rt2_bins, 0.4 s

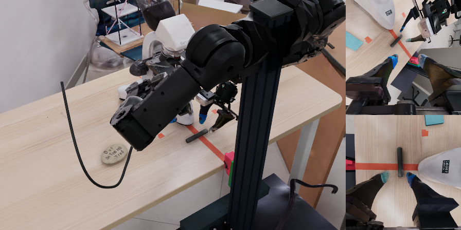R 219 -24 36, -1 54 -84, 100 1 0, 44. L 199 84 143, 5 -70 -71, -58 -60 55, 49. Camera -564 646 953, 63 -43 -65, -57 -82 0

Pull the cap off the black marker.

0 132 125 112 130 131 123 139 128 128 128 128 128 128 124
